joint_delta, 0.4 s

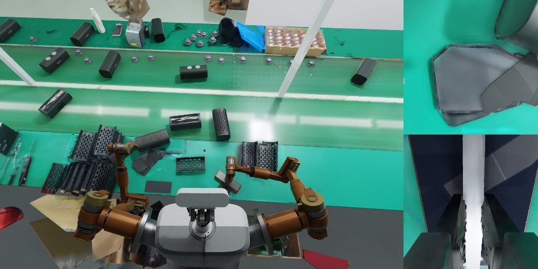R joints 152 -80 -143 -105 54 111 -58, 243 -141 37, 0 0 -100, 59 81 0, 7. L joints 49 101 -102 -116 9 125 -42, 425 454 131, 27 0 -96, 62 -77 18, 84. Camera -94 -7 1410, 46 1 -89, 0 -100 -1

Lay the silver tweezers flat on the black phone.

R481484501522474494477515
